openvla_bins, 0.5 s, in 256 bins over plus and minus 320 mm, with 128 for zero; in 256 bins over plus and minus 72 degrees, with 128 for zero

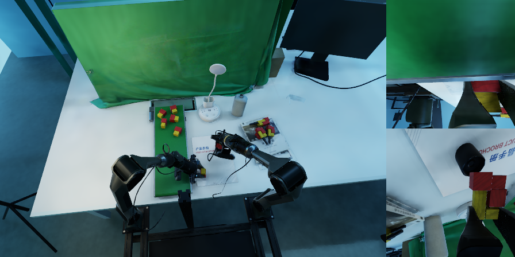R 147 51 1064, -15 -6 99, -97 -20 -16, 31. L 43 230 1049, 62 43 66, 2 -85 53, 37. Camera 1040, -2 -53 -85

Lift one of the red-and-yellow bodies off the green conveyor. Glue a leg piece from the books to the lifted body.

128 129 130 127 129 138 0 128 129 128 128 128 128 0
